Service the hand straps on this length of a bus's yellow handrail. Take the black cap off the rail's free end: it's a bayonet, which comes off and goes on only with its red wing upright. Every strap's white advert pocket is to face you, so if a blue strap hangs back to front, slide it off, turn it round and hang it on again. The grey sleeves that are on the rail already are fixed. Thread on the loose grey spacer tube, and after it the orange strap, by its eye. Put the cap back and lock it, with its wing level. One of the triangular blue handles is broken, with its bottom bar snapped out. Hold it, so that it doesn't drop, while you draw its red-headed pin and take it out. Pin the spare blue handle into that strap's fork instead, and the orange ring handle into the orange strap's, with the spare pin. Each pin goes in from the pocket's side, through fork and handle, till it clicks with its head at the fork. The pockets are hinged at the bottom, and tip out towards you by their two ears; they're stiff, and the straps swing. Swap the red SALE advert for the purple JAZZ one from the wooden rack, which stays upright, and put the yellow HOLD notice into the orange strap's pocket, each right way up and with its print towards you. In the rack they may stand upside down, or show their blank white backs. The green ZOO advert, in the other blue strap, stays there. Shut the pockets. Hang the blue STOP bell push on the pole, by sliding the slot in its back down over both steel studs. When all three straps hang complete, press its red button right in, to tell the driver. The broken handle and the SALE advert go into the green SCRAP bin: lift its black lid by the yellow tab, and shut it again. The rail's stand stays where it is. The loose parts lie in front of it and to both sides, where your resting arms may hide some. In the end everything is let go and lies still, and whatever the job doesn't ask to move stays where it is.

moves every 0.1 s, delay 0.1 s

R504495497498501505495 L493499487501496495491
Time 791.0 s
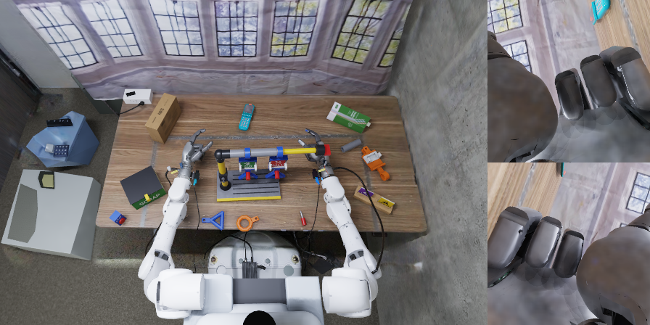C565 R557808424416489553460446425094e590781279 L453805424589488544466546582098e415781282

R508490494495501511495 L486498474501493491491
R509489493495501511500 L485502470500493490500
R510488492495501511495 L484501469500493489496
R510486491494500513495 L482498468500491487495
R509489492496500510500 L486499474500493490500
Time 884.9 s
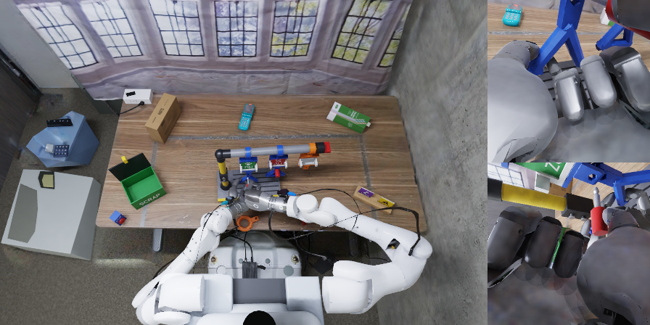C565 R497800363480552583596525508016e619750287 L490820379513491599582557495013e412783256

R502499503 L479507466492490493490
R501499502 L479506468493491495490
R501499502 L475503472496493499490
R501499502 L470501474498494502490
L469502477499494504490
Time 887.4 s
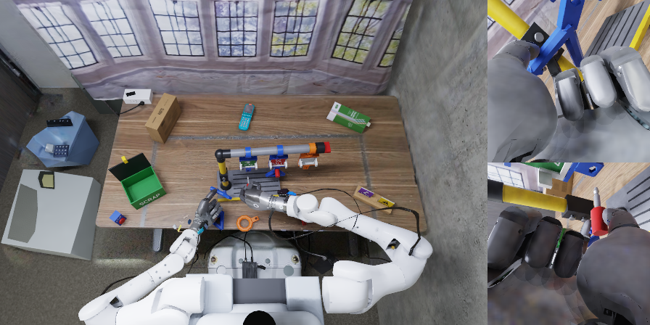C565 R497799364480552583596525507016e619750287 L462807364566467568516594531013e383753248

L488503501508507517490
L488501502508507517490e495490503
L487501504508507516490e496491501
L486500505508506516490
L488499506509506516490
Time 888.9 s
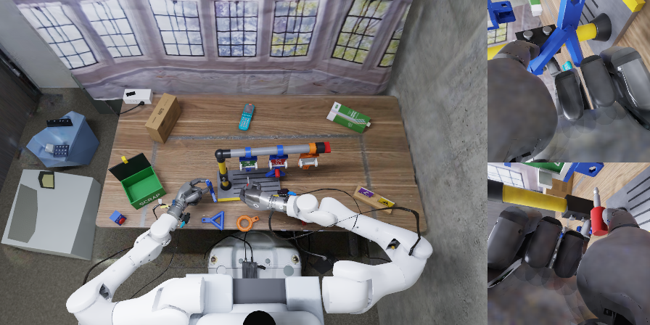C565 R497799364480552583596525507016e619750287 L455806370596517523472560575013e379744255

L490503510507507517490e500500504
L491504509506508516490e501504500
L490502509505506514490
L491500509505504510490
L492501507504504509490e502505498
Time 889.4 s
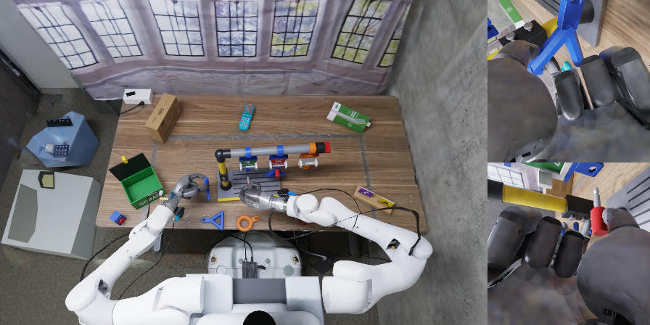C565 R497799364480552583596525507016e619750287 L453807374591539514469544584013e379744257

L492503505503504510490e503507496
L490501507504504511490
L494498506503503507490
L496499503e502505497
L497501501e503507495
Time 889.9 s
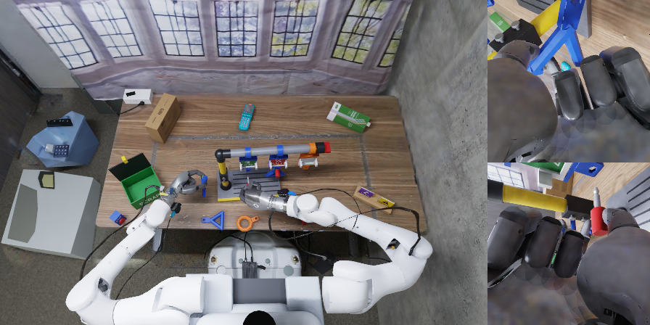C565 R497799364480552583596525507016e619750287 L451808375586550509469536588013e379744257

L497500501
L497500501
L498500501
L498500501
hold
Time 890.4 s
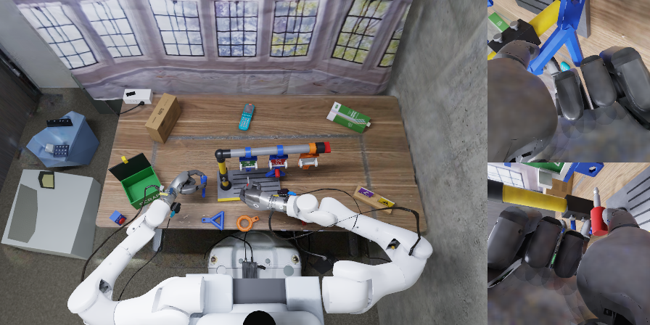C565 R497799364480552583596525507016e619750287 L450808376586550510469536588013e379746257

hold
hold
L496502502503503507490
L492504505505506514490
L490504507505508516490
L490504507504508517490e500502505
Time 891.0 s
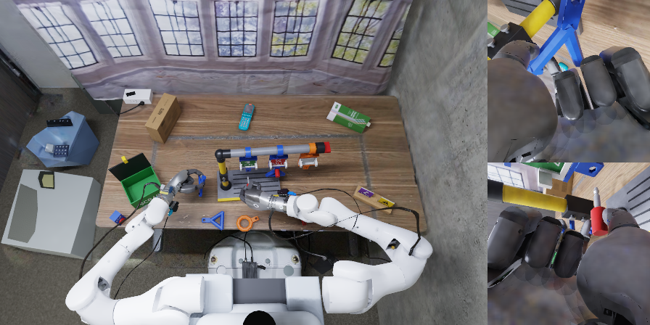C565 R497799364480552583596525507016e619750287 L448809377578563507470526592013e378743259

L489504506504508517490e502505501
L490499507505507516490
L489498508505507517490
L490499506504507517490e499498505
L491500503504508517490e501503501
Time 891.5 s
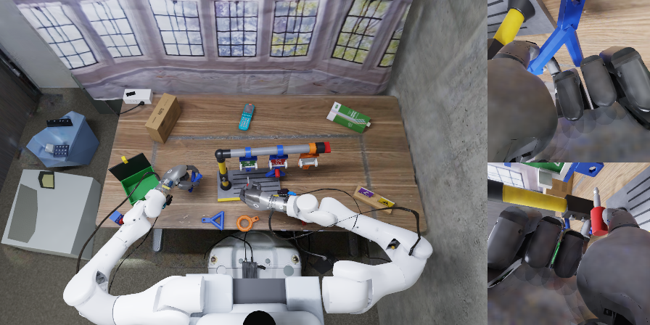C565 R497799364480552583596525507016e619750287 L441812380554584504478510597013e378741262

L492498504504507516490
L491496505505507517490
L490497503505507517490e499498502
L489500501505506517490e501504497
L488499503505504516490
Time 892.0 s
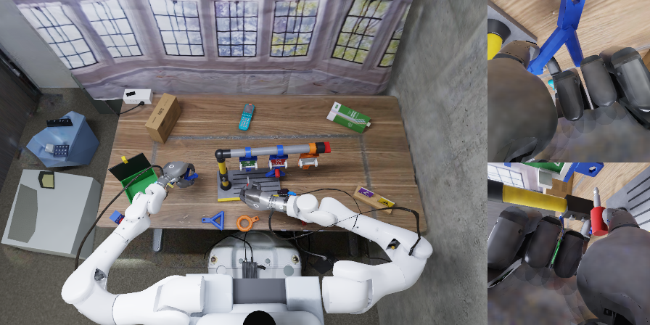C565 R497799364480552583596525507016e619750287 L436811381529595506488497599013e377739263

L485499504506503517490
L481500505506501518490e501504497
L477502505506498517490e503513492
L476500507507495514490
L473499507508492512490
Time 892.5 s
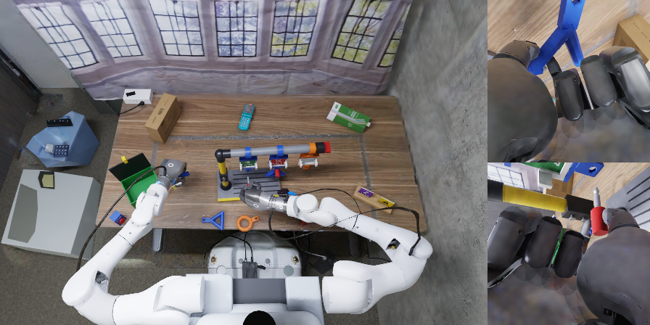C565 R497799364480552583596525507016e619750287 L424810386495598520492480598013e378742262

L473500505508489511490e506520491
L475499501508486508490e510529488
L480499499508484503490
L483498496507483499490
L485498494507483496490
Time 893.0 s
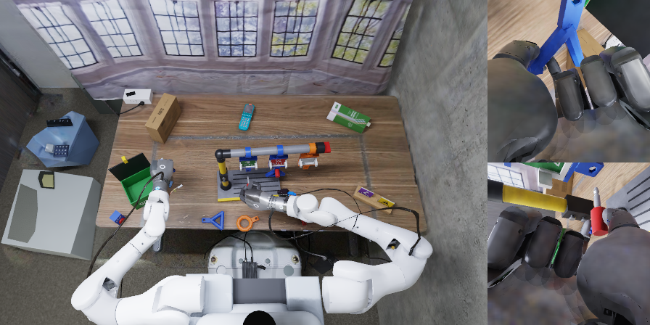C565 R497799364480552583596525507016e619750287 L409808387476592530471464589013e381751259

L487498492506483494490
L487499491505483493490
L487499491504483493490
L486498491504482492490
L485497493505483491490
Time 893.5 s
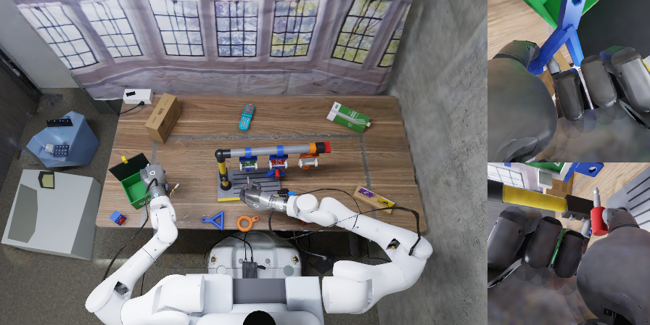C565 R497799364480552583596525507016e619750287 L400807383476592531442461571013e388761257

L483497495505483491490e521526499
L479496496505482492490e523528501
L476497498505482492490
L476496500505483494490
L479496501504486495490
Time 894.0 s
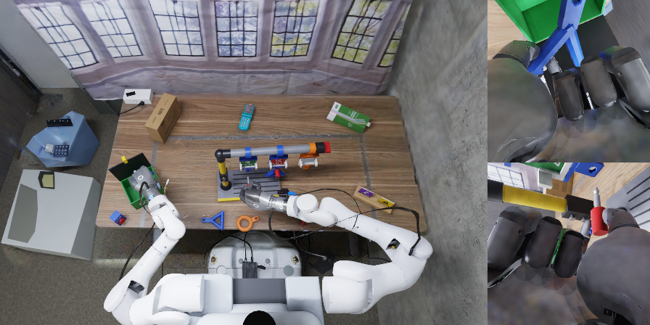C565 R497799364480552583596525507016e619750287 L390805381478592532421464549013e396771258

L485497502503490496490e521518505
L491498501502494497490e522519499
L492502499502494496490
L490499499502493498490
L491498500502494498490
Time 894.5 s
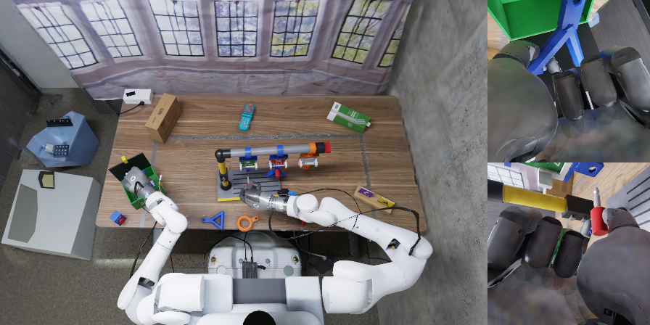C565 R497799364480552583596525507016e619750287 L383804381478592533412467535013e403777261

L494499502501495498490e520514503
L493500501501495498490e525517501
L492502500501494497490
L492500499502494497490
L496498501502497498490e512507502
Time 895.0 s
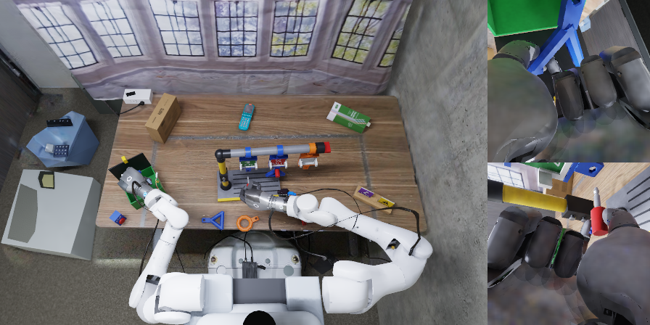C565 R497799364480552583596525507016e619750287 L380804381478592532409469526013e410782263

Le510506499
hold
hold
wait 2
L500514501
L499528502499500500490
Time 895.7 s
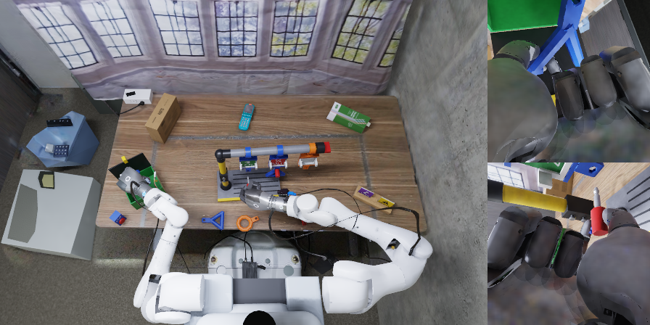C565 R497799364480552583596525507016e619750287 L378804382478591534408469524013e415784263

L499537501
L498534501e530513496
L498531500e531512496
L498531499
L497529499
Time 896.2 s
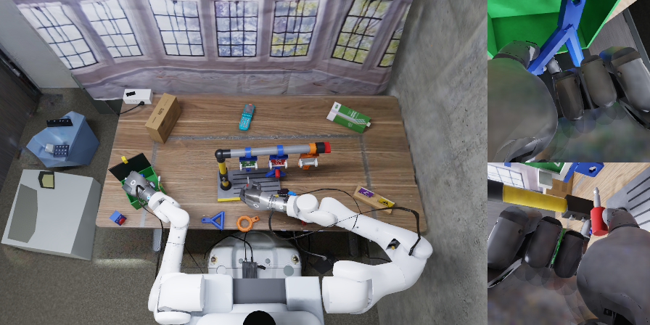C565 R497799364480552583596525507016e619750287 L378821383478592533408469524013e424788261

L498527500
L499517500499499499517
L500506500499499499517
L500498501500500500512
hold
